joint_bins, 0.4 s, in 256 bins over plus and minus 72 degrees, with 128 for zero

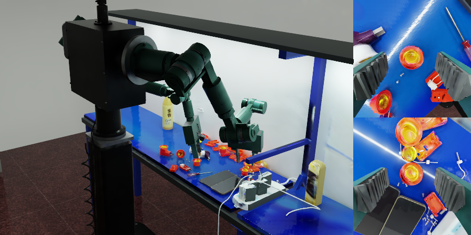R joints -63 80 78 -72 16 85 -7, 511 -226 69, 18 10 -98, 50 -87 0, 61. L joints 39 112 -31 -38 -30 73 -18, 393 -22 66, 13 -16 -98, -77 -64 0, 61. Camera -762 -1441 911, 55 76 -34, 81 -59 0

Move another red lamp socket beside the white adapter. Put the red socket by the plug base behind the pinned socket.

126 129 128 137 127 117 126 176 128 132 130 145 126 115 132 180
